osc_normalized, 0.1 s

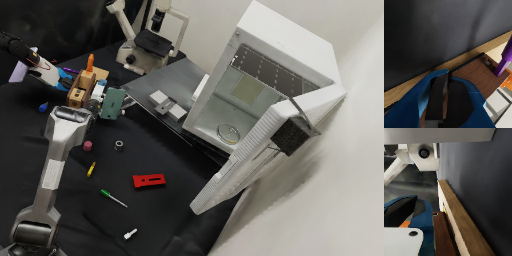R 608 93 75, 85 46 -25, -24 -9 -97, 0. L 509 169 44, 65 -16 -74, 72 41 55, 0. Camera -174 -509 867, 74 13 -66, 47 -80 37

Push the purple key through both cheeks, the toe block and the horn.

[0.000, 0.000, 0.000, 0.000, 0.000, 0.000, 1.00, 0.000, 0.000, 0.000, 0.000, 0.000, 0.000, 1.00]
